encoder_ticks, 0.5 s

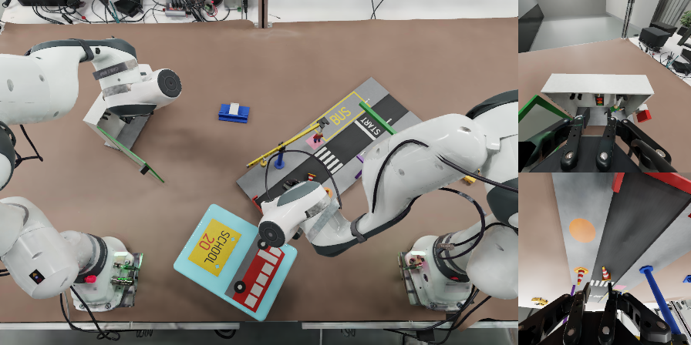R joints 47 21 32 -131 -56 113 -25, 217 -134 84, 55 -38 -74, 57 82 0, 37. L joints -46 5 20 -139 55 125 -137, 472 468 161, 25 66 -71, 93 -36 0, 35. Camera -80 21 1045, 34 1 -94, 0 -100 -1
2577,2287,2412,555,1415,3335,1761,37,1529,2100,2271,462,2678,3472,493,35

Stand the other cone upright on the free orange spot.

2568,2327,2404,580,1385,3336,1774,36,1529,2100,2271,462,2678,3472,493,36
